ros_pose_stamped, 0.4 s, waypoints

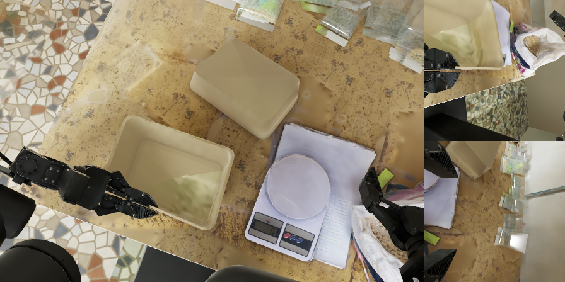R 368 -210 222, 80 16 -58, 18 -98 -3, 108. L 140 207 131, 1 -85 -52, -100 3 -6, 5. Camera 149 78 845, 23 9 -97, 36 -93 0
right_pose: {position: {x: 0.3685, y: -0.2103, z: 0.2221}, orientation: {x: -0.885, y: -0.072, z: -0.457, w: 0.054}}
right_gripper: {position: 0.1080}
left_pose: {position: {x: 0.1402, y: 0.2068, z: 0.1312}, orientation: {x: 0.598, y: -0.634, z: 0.360, w: 0.333}}
left_gripper: {position: 0.0045}

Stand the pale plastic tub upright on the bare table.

left_pose: {position: {x: 0.1301, y: 0.1943, z: 0.1070}, orientation: {x: 0.565, y: -0.678, z: 0.354, w: 0.309}}
left_gripper: {position: 0.0000}
